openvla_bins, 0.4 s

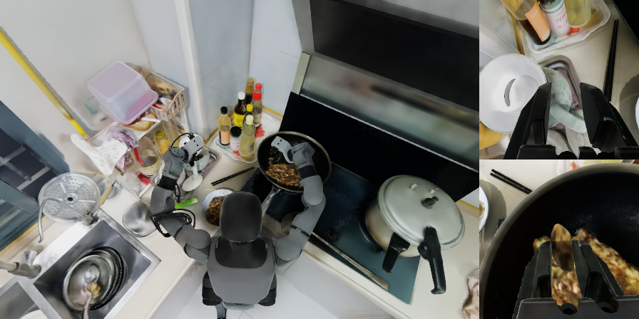R 150 2 999, -52 18 83, 57 -65 50, 18. L -169 -26 996, 44 -8 89, 58 78 -22, 27. Camera 999, 3 -56 -83

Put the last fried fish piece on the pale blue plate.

58 158 109 135 89 75 45 128 128 128 128 128 128 88
